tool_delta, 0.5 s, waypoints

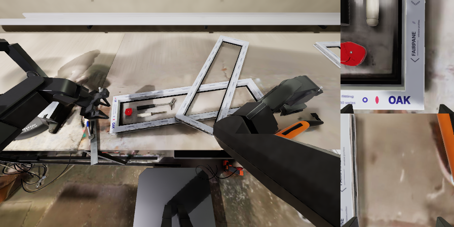R 522 464 290, 33 94 6, 16 0 -99, 59. L -297 454 273, 40 91 6, 18 -1 -98, 66. Base. Camera 626, 0 87 50, 100 0 0

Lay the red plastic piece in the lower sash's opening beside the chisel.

done
